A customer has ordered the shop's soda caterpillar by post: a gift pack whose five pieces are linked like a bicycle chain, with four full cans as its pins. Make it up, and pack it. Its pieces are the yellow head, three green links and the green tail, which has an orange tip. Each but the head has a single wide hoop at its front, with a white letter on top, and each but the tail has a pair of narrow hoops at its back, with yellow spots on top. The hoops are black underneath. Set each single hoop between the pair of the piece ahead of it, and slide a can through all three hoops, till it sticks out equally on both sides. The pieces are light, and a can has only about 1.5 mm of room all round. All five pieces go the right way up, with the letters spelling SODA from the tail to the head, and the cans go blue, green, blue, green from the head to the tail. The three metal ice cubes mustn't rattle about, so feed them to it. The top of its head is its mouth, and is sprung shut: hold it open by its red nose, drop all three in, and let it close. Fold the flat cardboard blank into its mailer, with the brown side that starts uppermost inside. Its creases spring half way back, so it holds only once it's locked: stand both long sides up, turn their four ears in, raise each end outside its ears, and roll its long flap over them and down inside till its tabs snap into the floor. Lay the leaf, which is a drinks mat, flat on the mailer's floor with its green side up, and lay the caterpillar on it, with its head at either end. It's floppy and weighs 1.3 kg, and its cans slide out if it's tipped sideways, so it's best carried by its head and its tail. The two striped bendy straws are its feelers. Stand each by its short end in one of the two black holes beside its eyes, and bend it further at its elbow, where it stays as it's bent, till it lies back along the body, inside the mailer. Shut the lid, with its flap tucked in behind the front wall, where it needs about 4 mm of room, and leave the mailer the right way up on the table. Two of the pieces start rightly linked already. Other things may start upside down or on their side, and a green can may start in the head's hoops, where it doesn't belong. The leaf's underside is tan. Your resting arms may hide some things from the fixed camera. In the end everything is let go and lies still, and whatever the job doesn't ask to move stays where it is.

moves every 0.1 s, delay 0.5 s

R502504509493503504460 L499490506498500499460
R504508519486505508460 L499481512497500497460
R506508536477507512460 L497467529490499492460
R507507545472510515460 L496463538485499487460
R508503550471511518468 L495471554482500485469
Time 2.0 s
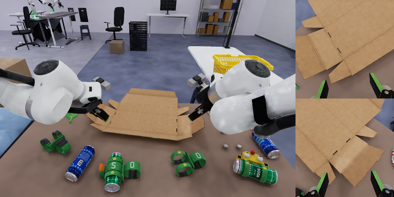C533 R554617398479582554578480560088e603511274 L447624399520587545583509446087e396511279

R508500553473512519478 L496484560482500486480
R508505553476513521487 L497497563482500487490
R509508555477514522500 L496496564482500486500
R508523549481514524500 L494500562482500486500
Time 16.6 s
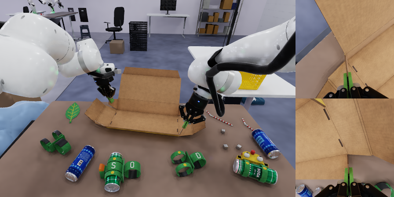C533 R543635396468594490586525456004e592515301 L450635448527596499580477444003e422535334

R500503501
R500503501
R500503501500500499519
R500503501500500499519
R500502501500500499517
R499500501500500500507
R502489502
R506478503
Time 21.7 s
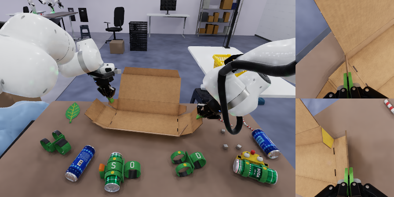C533 R563633411466583543588544486004e599513294 L450635448527596499580477444003e422535334

R490490501499500494497
R490491501499501494497
R488491501499501492497
R486491502498501489497
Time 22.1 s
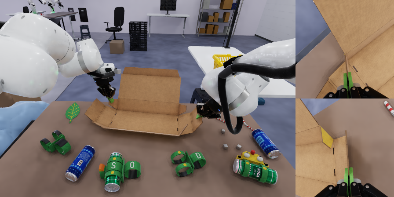C533 R563632411469585543590541486004e599513293 L450635448527596499580477444004e422535334

R486491502498500488497
R486492503497500488497
R485493504498501489497 L500500498504500499496
R484494504498501489497 L499501495509500498496
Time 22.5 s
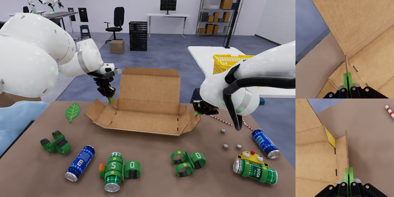C533 R560628412476588542593533485004e600512292 L450635448527596499580477444004e422535334

R485495504499501490497 L499502492512500497496
R485495504498500491497 L500502491512499497496
R484496504498500491497 L500502492511500498496
R483497504498500491497 L500502492511500498496
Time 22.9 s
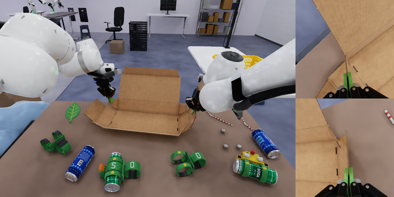C533 R556625412491591539597516485004e599512292 L450635448527596500580478444004e422535333

R481498503499501489497 L500502492511500498496
R480498503498501487497 L500502493511500497496
R477500504497501481497 L501502493511500497496
R475501506496500476497 L501503493511500497496
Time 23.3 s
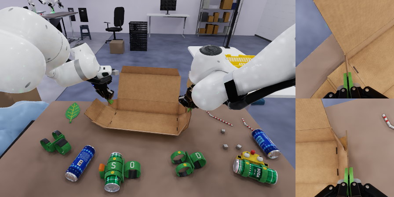C533 R551623413504593537599502484004e596513294 L449636447530594515579484441003e420529327

R475503505496500475497 L501503493511500498497
R477504504496501476497 L501503494511500497497
R485504503498501487497 L501502496506500498496
R488505503500501497497 L501500498
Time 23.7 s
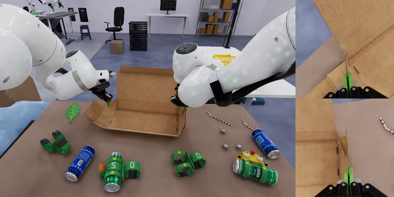C533 R546622414522591534597483485004e588516299 L449637444532590530579492439003e419525322

R491506502
R490509500
R487511499
R487512499
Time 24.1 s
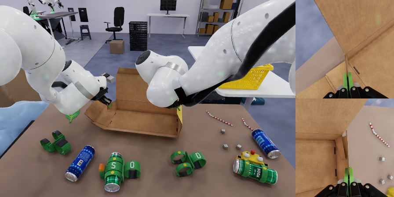C533 R538623415551581529586450486004e574523308 L449638442534584543579500439003e417523320

R490511498
R492511498
R493511498
R493511498
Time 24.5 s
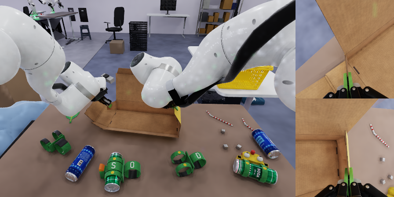C533 R536624416552580530585450486004e571525310 L449638442534583544579500439003e417523320

R493511498
R493511498
R493511498
R493511498
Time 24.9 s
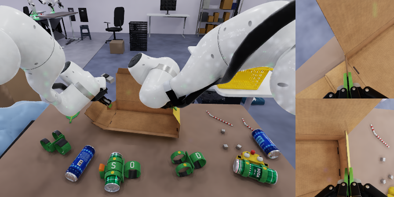C533 R535624417553579530585449486004e570526310 L449638442534583543579499439003e417523320

R493511498 L501499500500500500518
R493511498 L501499500500500500518
R493511498 L500499500501500500517
R493511498 L497500502501500500506
R493511498 L492489497
R493511498 L489477491
R493511498 L486453486497492495500
R493511498 L488440484493485489500
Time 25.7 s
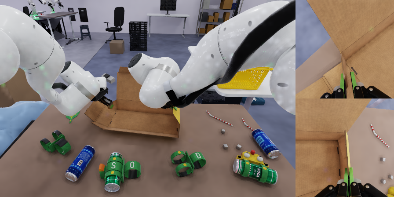C533 R535624417553579530585449486004e570526310 L450638441535583543579498438018e417523319

R493511498 L488436481488477482508
R493511498 L486442477483471477508
R493511498 L481462463481470476506
R493511498 L476477451481470476500
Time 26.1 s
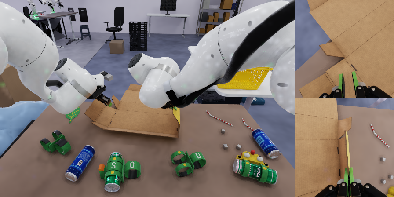C533 R535624417553579530585449485004e570526310 L447632439536583543580497440021e413520314

R493511498 L473507445480470477500
R493511498 L476523449479471476500
R493511498 L484545468477472477500
R493511498 L489555482477472477500
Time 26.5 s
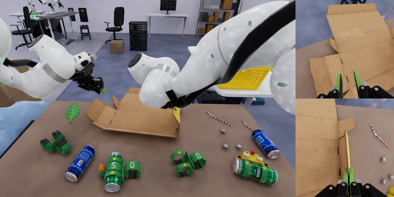C533 R535624417553579530585449485004e570526310 L443607429545580541589462475030e399513296

R493511498 L494553494485482485500
R494511498 L496547498494491494500
R494511498 L497521502499496498500
R494511498 L497505504
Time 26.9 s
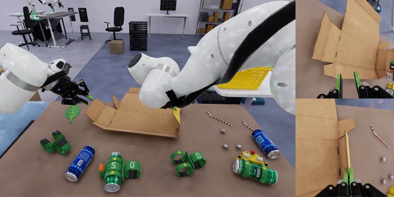C533 R535624417553579530585449485004e570526310 L434611408556574537569434530030e388512281

R494511498 L497495505
R494511498 L496499503
R494511498 L496501502
R494511498 L496500503
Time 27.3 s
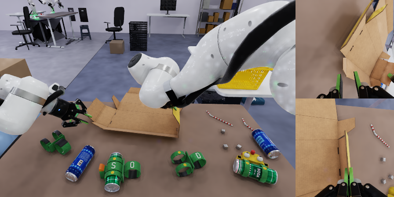C533 R535624417553579530585449485004e570526310 L432632402561571535547432556030e391512289

R494511498 L496500503
R494511498 L497500503
R494511498 L497500503
R494511498 L497500503
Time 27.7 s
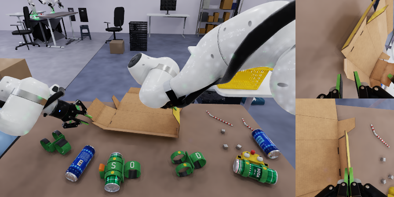C533 R535624417553579530585449485004e570526310 L432632403561570536546431556030e392512290

R494511498 L498500502
R494511498 L498500502
R494511498 L498501502
R494511498 L498501502
R494511498 L498501502
R494511498 L498501502
R494511498 L498500502
R494511498 L498500502
R494511498 L499500502
R494511498
R494511498
R494511498
R494511498
R494511498 L506510502507499499500
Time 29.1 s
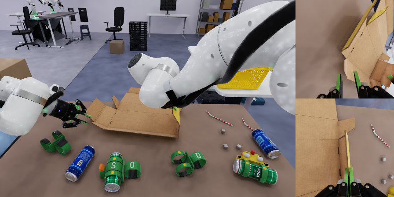C533 R535624417553579530585449485004e570526310 L431632403561571536546431556030e392512291

R494511498 L513520503513499498500
R494511498 L518526506509498499500
R494511498 L518521512
R494511498 L510506512501500499470
R494511498 L503502503501500500470
R494511498 L499498498500500500474
R494511498 L499497499500500500484
R494511498 L500500499500500500495
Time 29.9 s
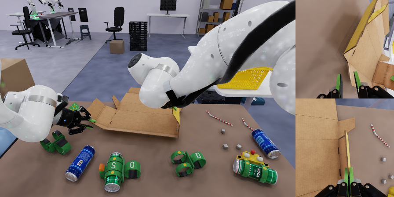C533 R535624417553579530585449485004e570526310 L436639405561565544544425549030e397513297

R494511498
R494511498
R494511498
R494511498
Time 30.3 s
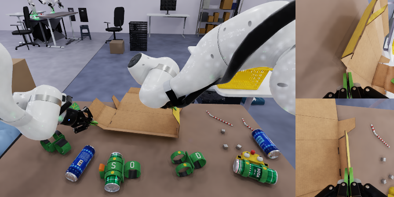C533 R535624417553579530585449485004e570526310 L438640407561565545544424548004e401513301

R494511498
R494511498
R494511498
R494511498 L501498501496503503497
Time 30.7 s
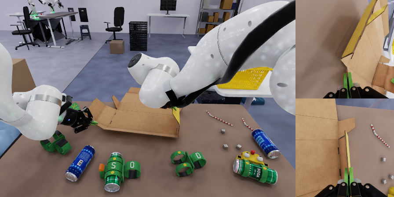C533 R535624417553579530585449485004e570526310 L438640407561565545544424548003e401513301

R495511498 L502496503492505506497
R495511498 L503494507487507510497
R495511498 L504493510486508512497
R495511498 L504495511484510513497
R495511498 L504496511484510512497
R495511498 L504497511484511511497
R495511498 L505497511484511510497
R495511498 L505498512483512510497
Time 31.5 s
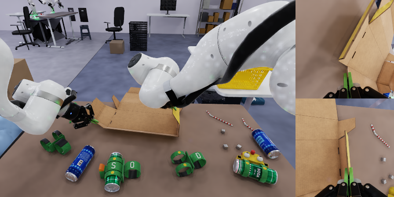C533 R535624417553579530585449485004e569526310 L439639409557575533555435553003e401514301

R495511498 L505499512483512509497
R495511498 L505501512483512509497
R495511498 L505502511484513508497
R495511498 L505503511484513507497
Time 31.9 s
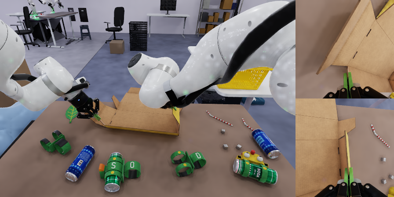C533 R535624417553579530585449485004e569526310 L441637413547588507573457554003e406516308

R495511498 L505504511483513506497
R495511498 L505505510483514506497
R495511498 L505506510483514505497
R494511498 L503506508486511504497
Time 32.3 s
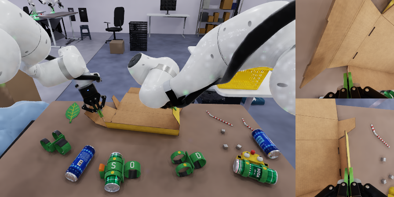C533 R535624417553579530585449485004e569526310 L443637417534592479586479547003e416525322

R494511498 L502506506488509503497
R494511498 L500504503494505502497
R494511498 L499503501498502502497
R493511498 L498503500
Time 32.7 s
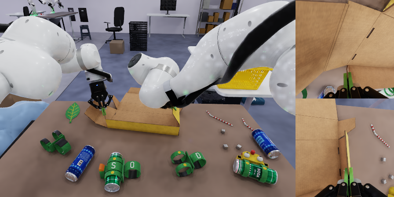C533 R535624417553579530585449485004e569526310 L446638421521586454595494532003e422540339

R493511498 L498503500
R493511498 L498503500
R493511498 L498503500
R493511498 L498503500
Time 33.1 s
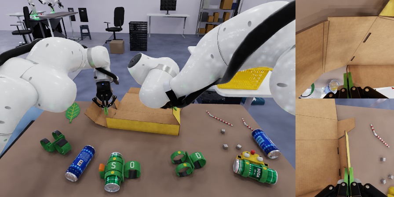C533 R535624417553579530585449485004e569526310 L447639423513580441598500522003e423556350

R493511498 L498503500
R493511498 L498502500500500501518
R493511498 L498502500500500501518
R493511498 L498502500500500501517
R493511498 L499501501500500501506
R493511498 L497490508
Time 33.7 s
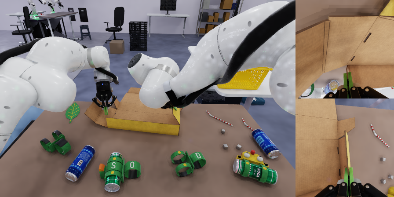C533 R535624417553579530585449485004e569526310 L447639423513580441597500522003e423556350

R493511498 L496480515
R493511498 L487460517506500492500
R493511498 L480449514512499483500
R493511498 L465454507519498478508
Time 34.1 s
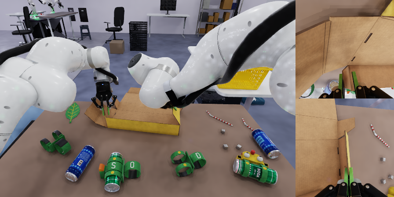C533 R535624417553579530585449485004e569526310 L447639423513580441597500522022e422556350

R493511498 L475478500513499486508
R493511498 L474493500515499486506
R493511498 L470499508524501485500
R493511498 L449495507532498483500
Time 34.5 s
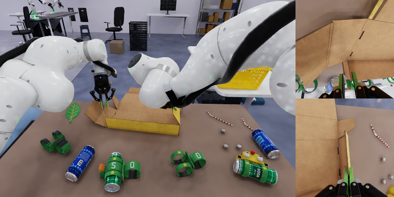C533 R535624417553579530585449485004e569526310 L444629429519582446597492521021e419555350

R493511498 L452507498533497486500
R493511498 L467523504533497490500
R493511498 L483537505530497493500
R493511498 L490540502526497494500
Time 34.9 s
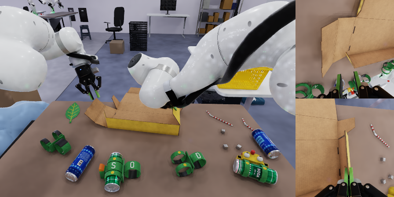C533 R535624417553579530585449485004e569526310 L430618434543586472591460513030e409533335

R493511498 L504539501514498497500
R493511498 L513535500504499499500
R493511498 L514522503
R493511498 L507517503
